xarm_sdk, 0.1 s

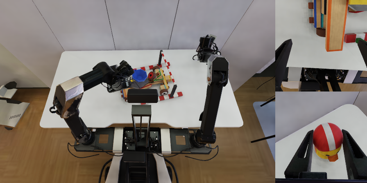R 587 -441 77, 73 -46 -51, -53 -85 0, 41. L 223 114 149, 29 -9 -95, 21 -96 16, 95. Camera -173 1 859, 47 3 -88, 3 -100 -2
right.set_servo_cartesian([587.5, -441.1, 77.2, -179.9, -59.5, -32.4])
right.set_gripper_position(363)
left.set_servo_cartesian([223.3, 113.9, 149.5, 170.7, -15.2, 15.0])
left.set_gripper_position(837)

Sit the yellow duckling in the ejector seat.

right.set_servo_cartesian([587.5, -441.1, 84.8, -180.3, -59.5, -32.1])
right.set_gripper_position(0)
left.set_servo_cartesian([223.4, 114.0, 149.5, 170.6, -15.3, 15.0])
left.set_gripper_position(850)
